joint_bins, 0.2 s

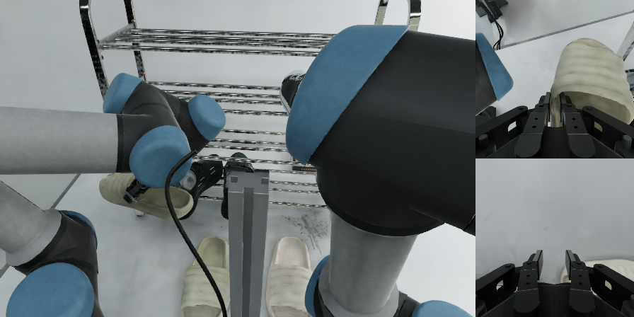R joints -215 -108 131 -113 -90 56, 348 -376 184, -1 1 -100, -100 2 1, 30. L joints -242 -115 130 -69 -69 -144, 267 271 225, 7 65 -76, 97 -22 -10, 10. Camera -244 -20 693, 82 9 -57, 10 -99 0

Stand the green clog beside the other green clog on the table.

128 128 128 128 128 128 90 131 127 147 124 118 109 0
